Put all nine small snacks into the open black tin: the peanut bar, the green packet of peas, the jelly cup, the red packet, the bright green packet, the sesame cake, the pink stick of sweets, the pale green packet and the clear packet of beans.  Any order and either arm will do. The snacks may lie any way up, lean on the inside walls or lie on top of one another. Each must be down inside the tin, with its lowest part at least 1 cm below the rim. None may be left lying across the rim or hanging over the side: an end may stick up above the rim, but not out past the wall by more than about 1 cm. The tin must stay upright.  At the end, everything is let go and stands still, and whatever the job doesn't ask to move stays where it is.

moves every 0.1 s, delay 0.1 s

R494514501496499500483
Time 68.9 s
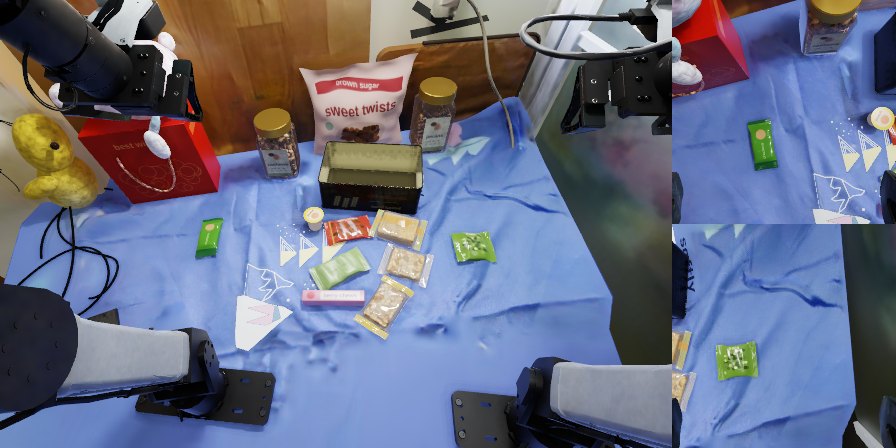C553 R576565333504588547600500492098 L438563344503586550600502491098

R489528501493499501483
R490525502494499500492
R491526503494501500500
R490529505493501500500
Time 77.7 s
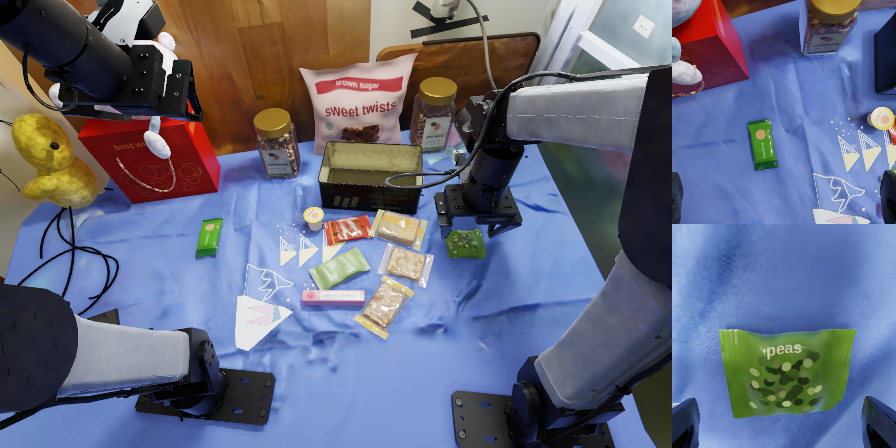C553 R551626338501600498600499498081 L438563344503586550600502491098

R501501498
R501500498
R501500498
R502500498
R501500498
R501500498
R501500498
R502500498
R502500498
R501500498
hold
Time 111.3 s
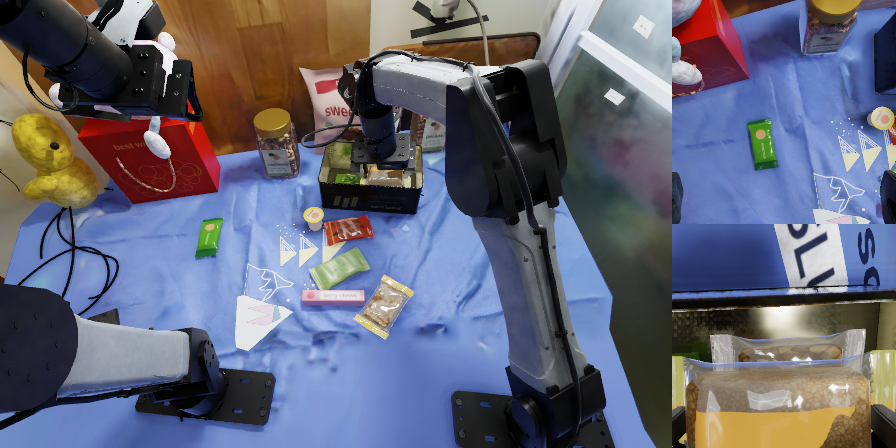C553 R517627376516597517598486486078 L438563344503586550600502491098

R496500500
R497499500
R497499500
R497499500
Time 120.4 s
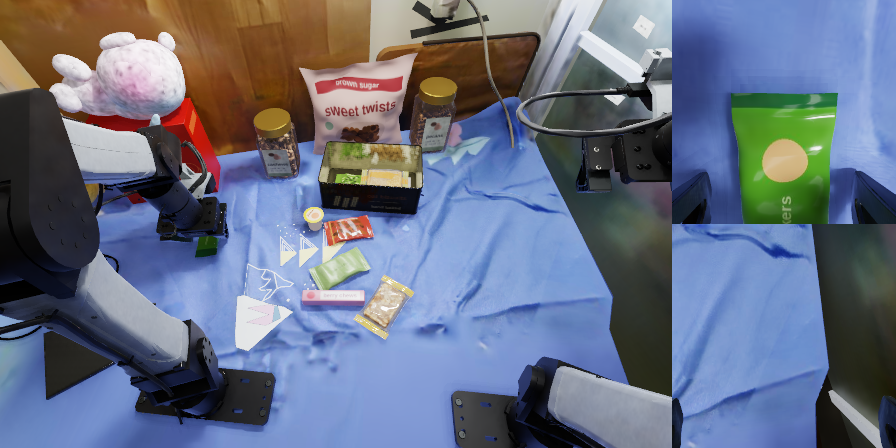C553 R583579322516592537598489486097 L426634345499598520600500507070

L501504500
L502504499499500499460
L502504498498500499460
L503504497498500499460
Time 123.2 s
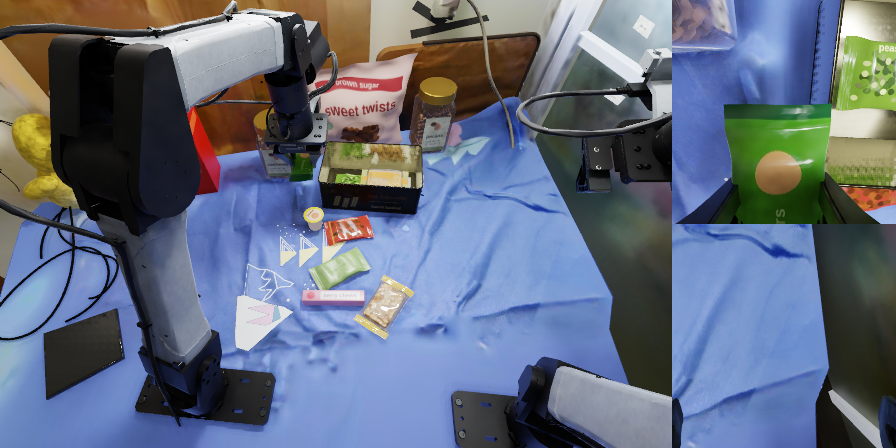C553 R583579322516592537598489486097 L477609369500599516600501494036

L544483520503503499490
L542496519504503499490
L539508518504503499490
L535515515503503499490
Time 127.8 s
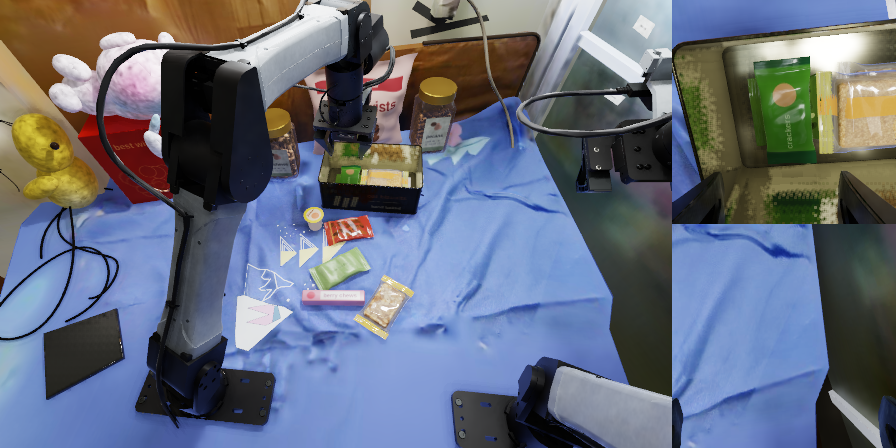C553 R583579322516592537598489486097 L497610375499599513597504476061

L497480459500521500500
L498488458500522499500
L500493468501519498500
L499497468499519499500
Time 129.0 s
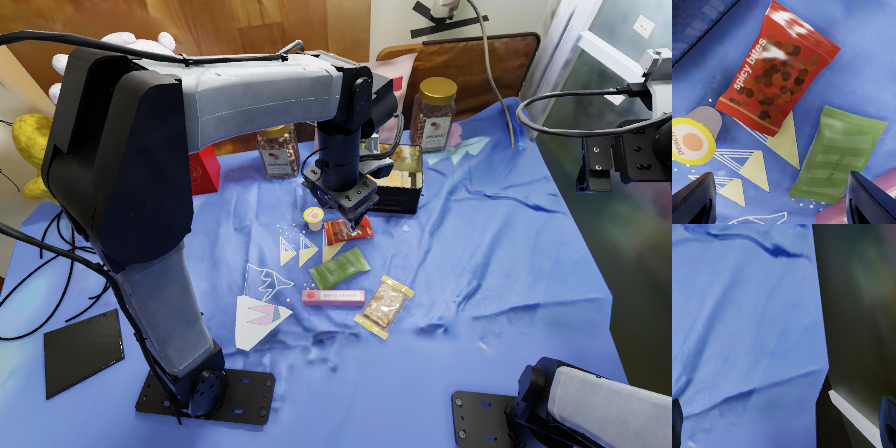C553 R583579322516592537598489486097 L494615339496600503569505427065

L500507474498517497500
L501510480499515496500
L501512481498513497500
L501509484498512497500
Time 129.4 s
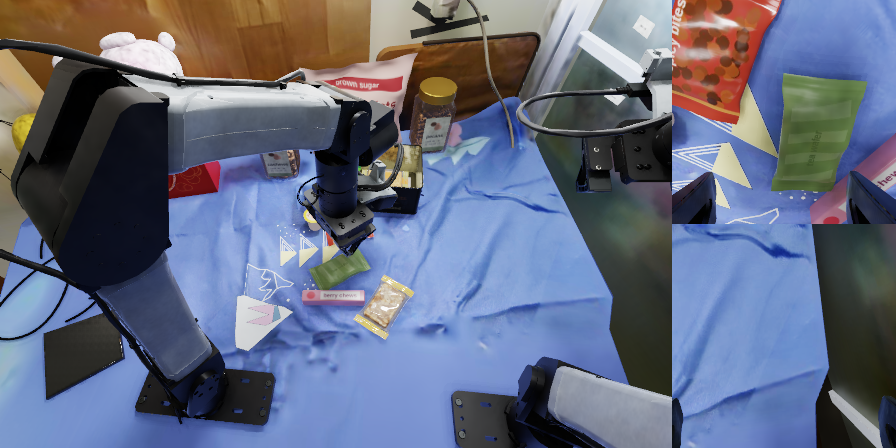C553 R583579322516592537598489486097 L493621331496600500556502417065

L503502490499508496500
L503500494500505496500
L504500497501503496500
L503502498501502496500
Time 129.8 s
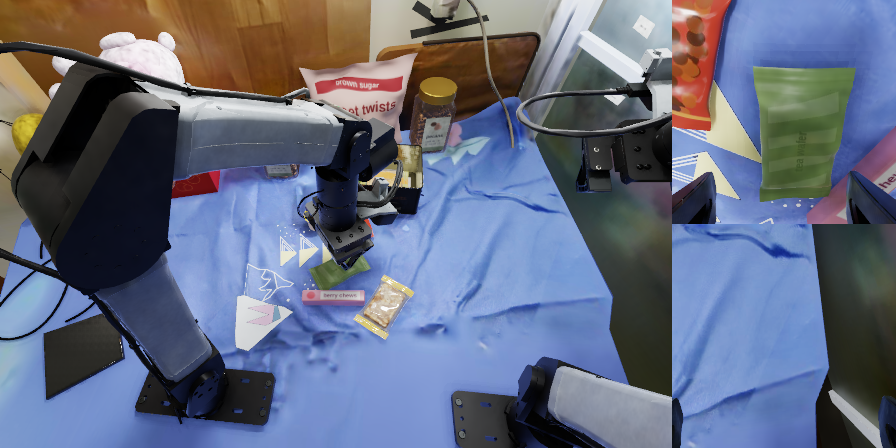C553 R583579322516592537598489486097 L493625328496600498550501413065

L503502498501502496500
L502503498500502497500
L502503498500501497500
L502503498
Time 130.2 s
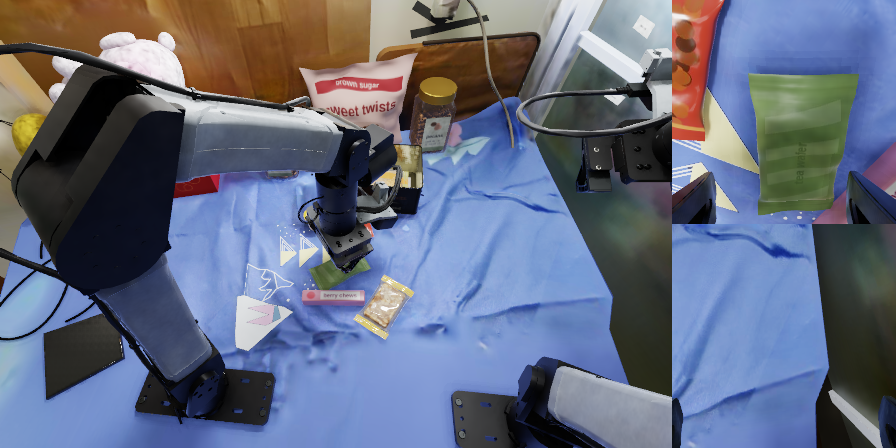C553 R583579322516592537598489486097 L493627328497600499549501413065

L502502497
L502500497
L502498498
L502498498
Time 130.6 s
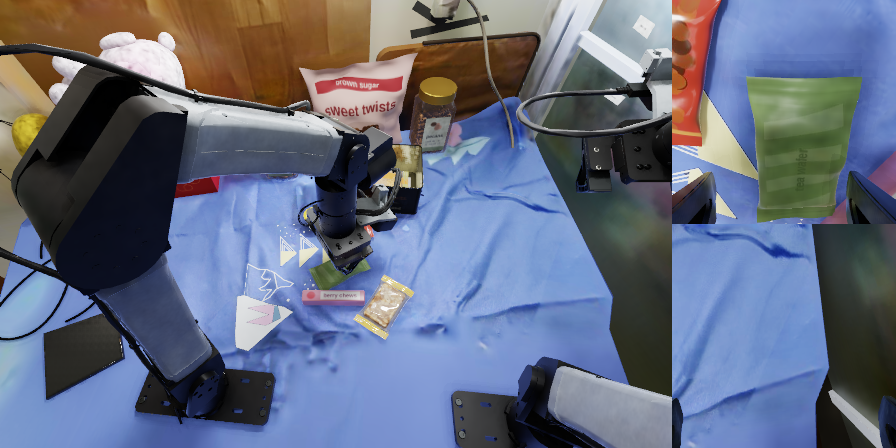C553 R583579322516592537598489486097 L493628328497600500549501413065

L502498498
L502498498
L502498498
L502498498
L502498499
L501497500
L501497500
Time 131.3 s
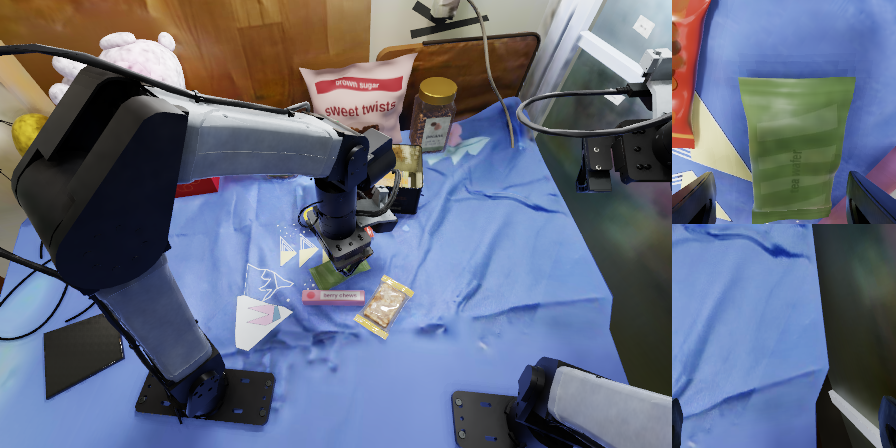C553 R583579322516592537598489486097 L493628327498600499549500413065

L501497501
L501497501
L501497501
L501497501
L501497501
L501497501
L501497501
L501497501
L500498500
hold
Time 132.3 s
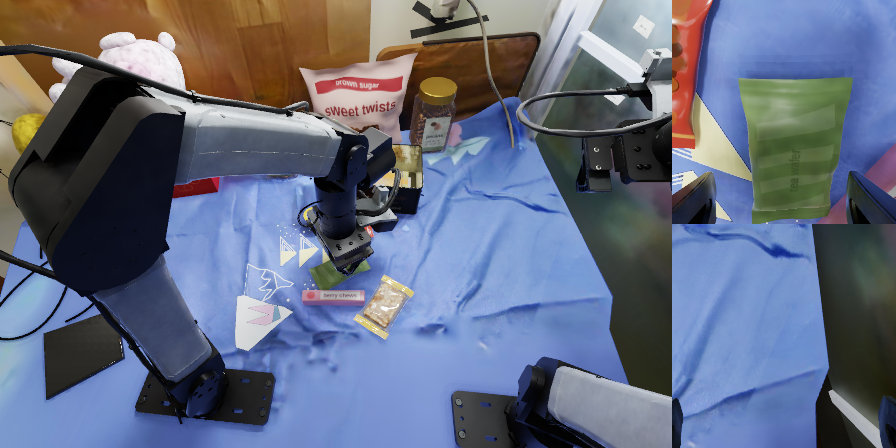C553 R583579322516592537598489486097 L493628327499600499549500413065

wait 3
L502501499500501500500
L505502497500502500500
L505508497
L505515496499502501500
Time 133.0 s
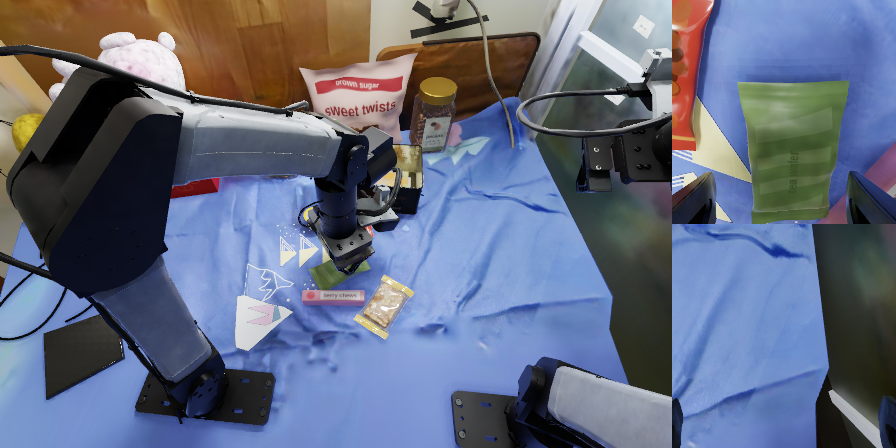C553 R583579322516592537598489486097 L494628327499600500548500412065

L501519497
L499523496498501502500
L497522496497501503500
L496519495496501504500
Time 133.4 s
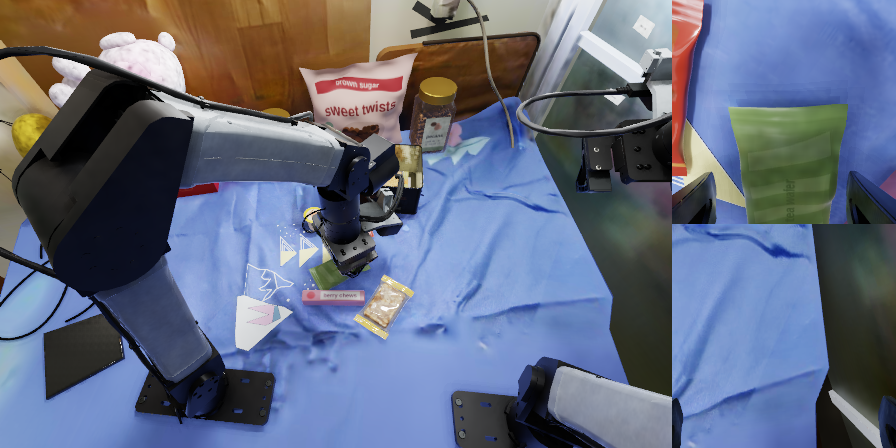C553 R583579322516592537598489486097 L496631327502600502547501412065

L498515496497500503500
L498513497498500502500
L498511496497500503460
L498509496497500503460
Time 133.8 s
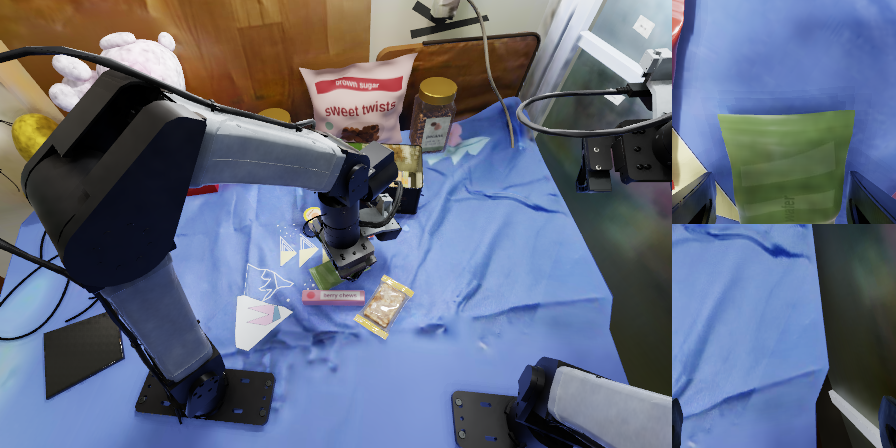C553 R583579322516592537598489486097 L495634327501600501547501412055

L498509497497500503460
L498509497497500503462
L498509497497500503462
L498509497497500503462
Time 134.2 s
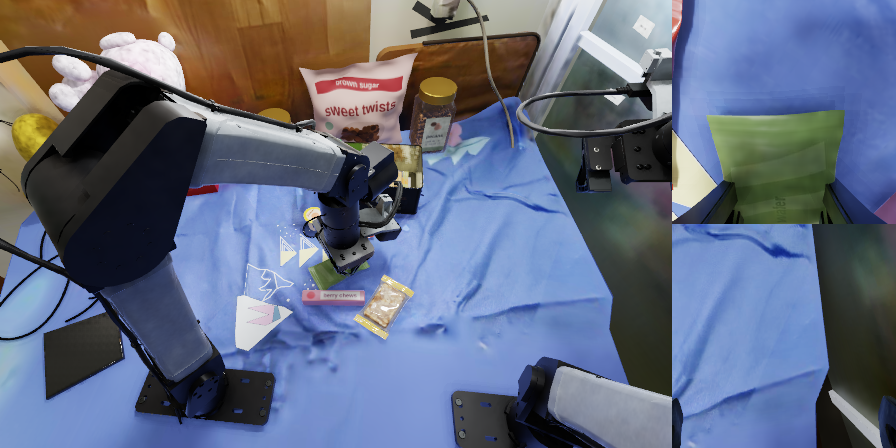C553 R583579322516592537598489486097 L495634327501600501547501412040

L502485502500500500490
L507461508502499497490
L510448518503492496490
L515441529505485493490
L518446537504479494490
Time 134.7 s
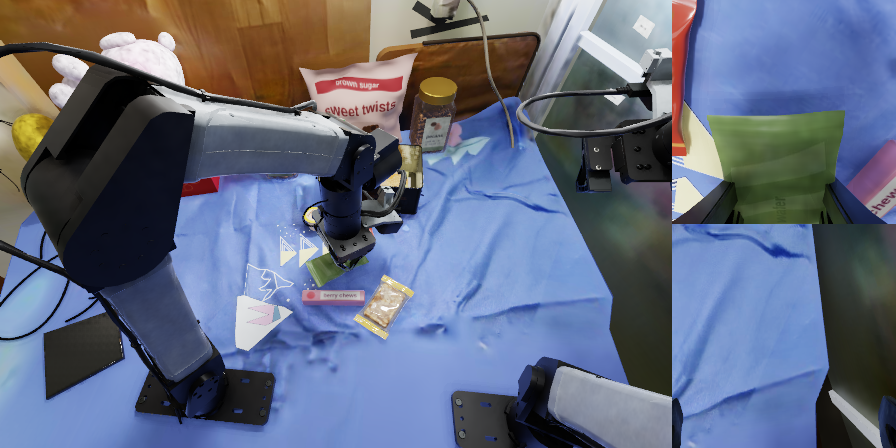C553 R583579322516592537598489486097 L496626327499600498548499412040

L518453542502475495490
L522459547502474495490
L522461548501474495490
L522458549502473494490
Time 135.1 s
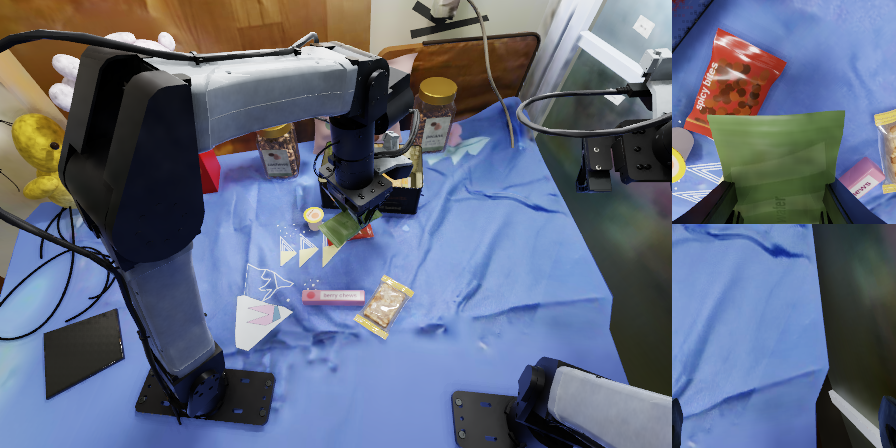C553 R583579322516592537598489486097 L502611340502600499565498424040

L523458551503473493490
L522466548505475491490
L520474545507477489490
L512482533506482491490
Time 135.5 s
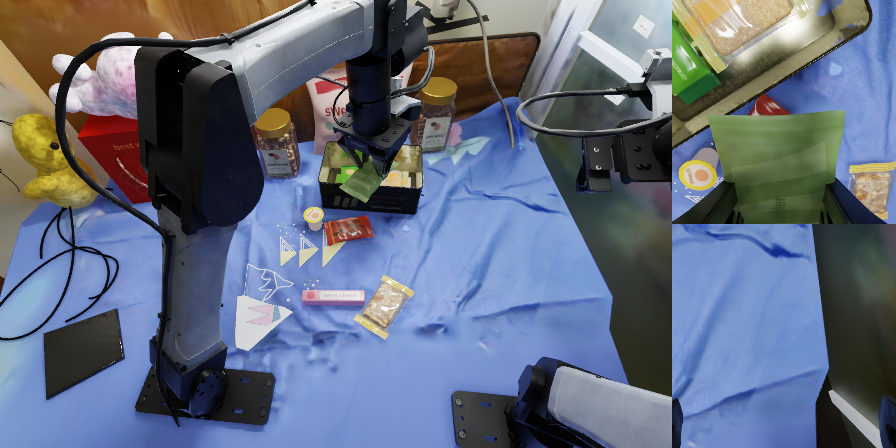C553 R583579322516592537598489486097 L510599355509600504580495440040

L511486533505483491490
L514488537506483490490
L513491537505484490490
L513501537504482490490
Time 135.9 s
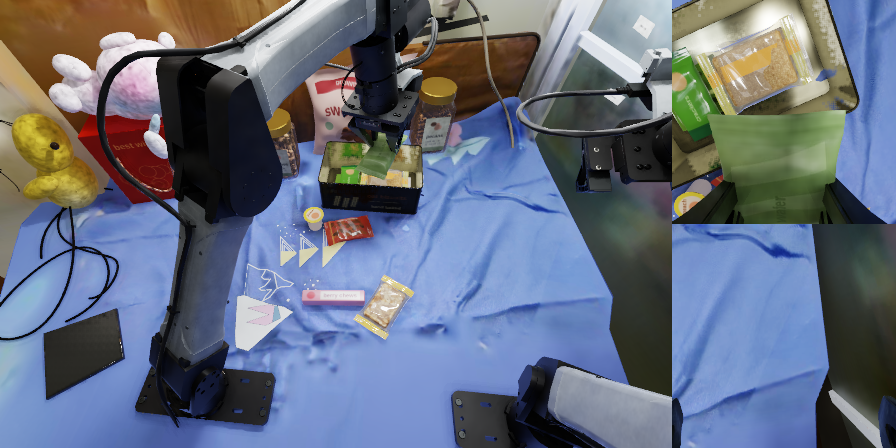C553 R583579322516592537598489486097 L515596365517598511587491452039

L513509538504481490490
L510510532503483492490
L505520523498483495490
L502527517494483497490
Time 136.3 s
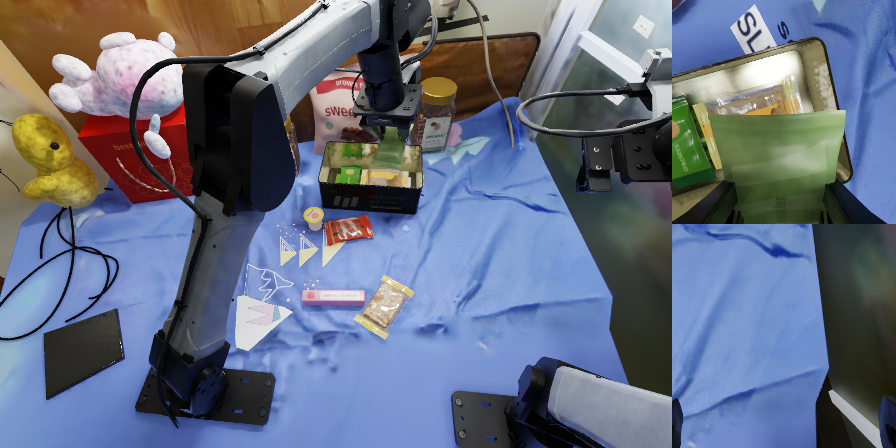C553 R583579322516592537598489486097 L520600374522596517592485464039

L500531515492483498490
L498534511492485500490
L498528510494488500490
L497521507495490500490
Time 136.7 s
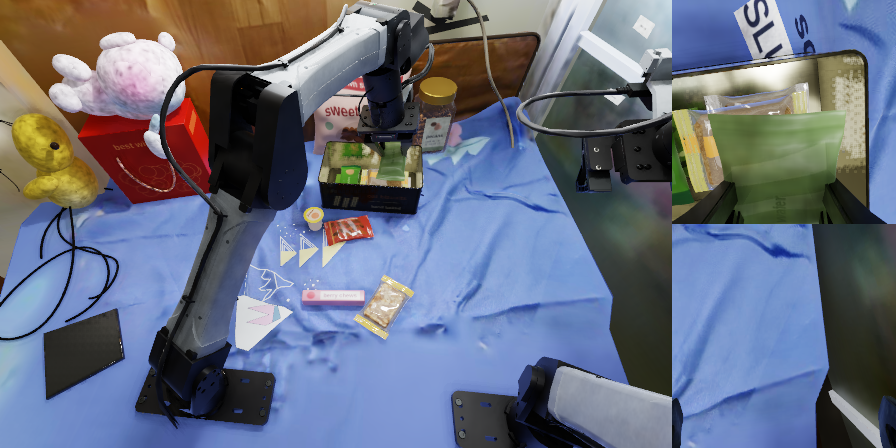C553 R583579322516592537598489486097 L521612376520597512596483477039

L495519505495492501490
L495518506496493501490
L495516506497494501490
L495512507498495501490
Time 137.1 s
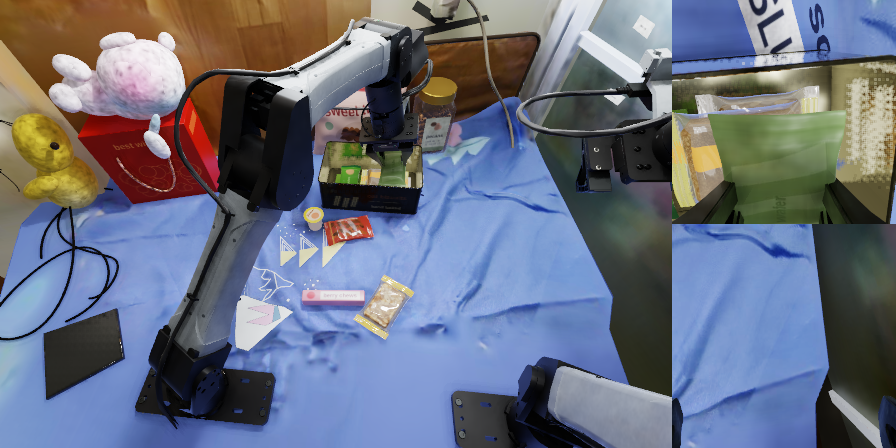C553 R583579322516592537598489486097 L521618376518598508597483482039

L495511507498496501490
L496511507498496501490
L496509507499496500490
L496506508500496500490
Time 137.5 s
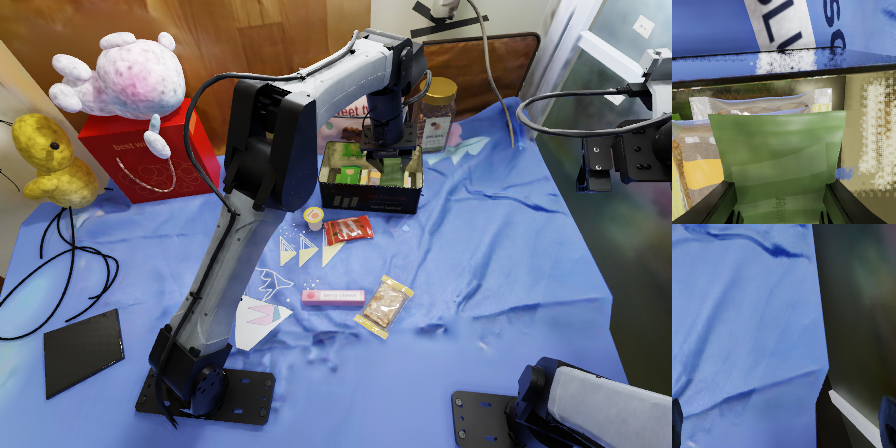C553 R583579322516592537598489486097 L521623376516599505597485483040

L496503508500496500490
L496503507500496500490
L496502507500496500490
L496501507500496500490
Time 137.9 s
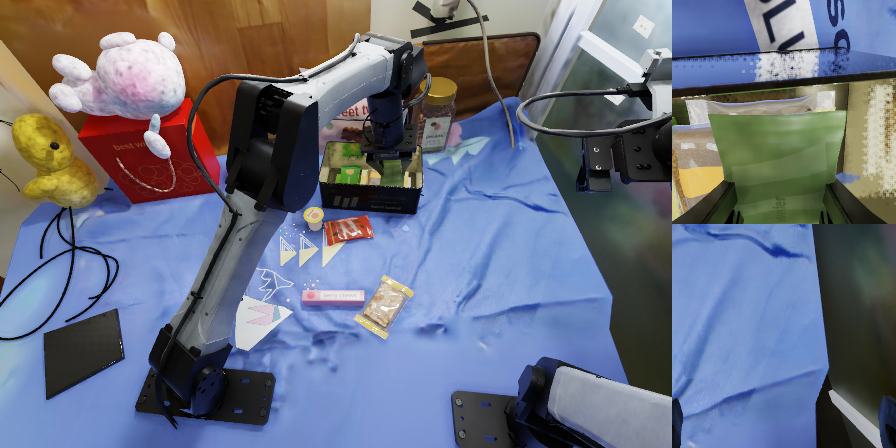C553 R583579322516592537598489486097 L521624376516599504597485484040

L496501507500497500490
L496500508500497500490
L496500508501497499490
L496500508501497499490
L495500507501497499490
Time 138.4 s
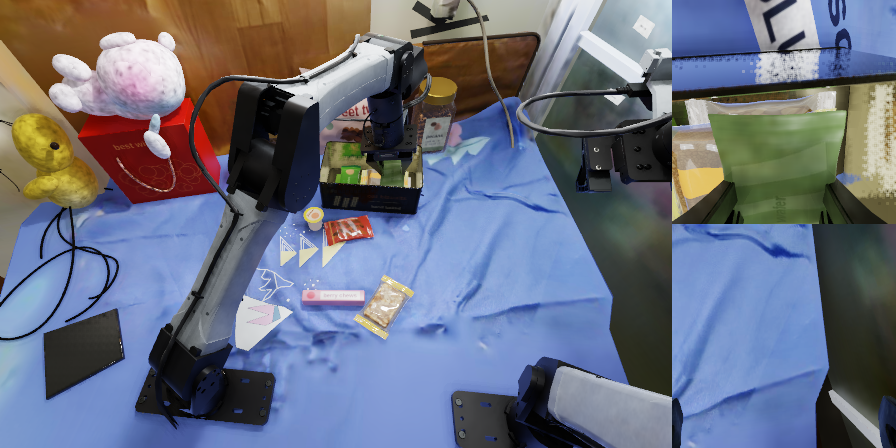C553 R583579322516592537598489486097 L521624376516599504597485484040

L494500506500497500490
L494500505500497500490
L494499506500497500490
L494500506500497500490
L494500506501497500490
L494500506501497500490
L494500505500497501490
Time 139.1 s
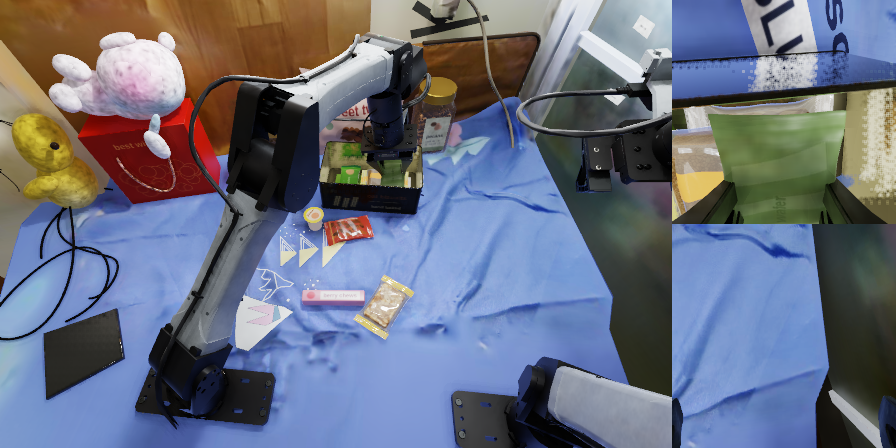C553 R583579322516592537598489486097 L522624376517598504597484484040

L494499505500497501490
L494499506501497500490
L495499507501497500490
L495499507501497500490
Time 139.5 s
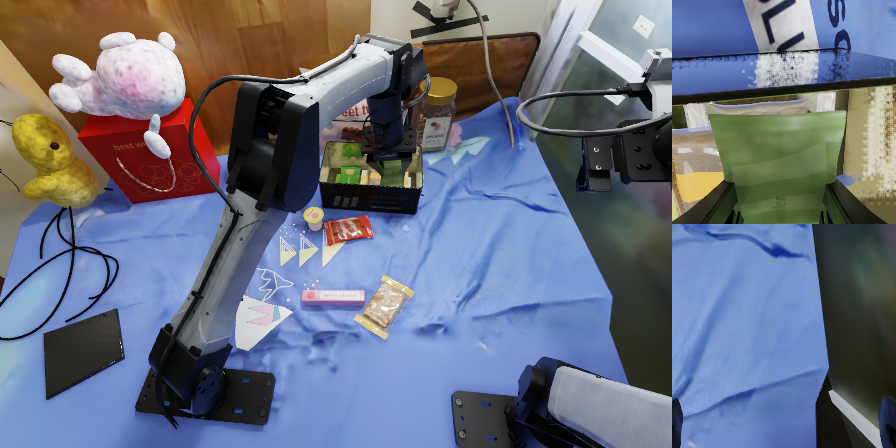C553 R583579322516592537598489486097 L521624376517599503597484484040

L495499507501497500490
L495499507501497500490
L495499507501497500490
L495499507501497500490
L495499506501497500490
L496499506
L498499504
L499499503
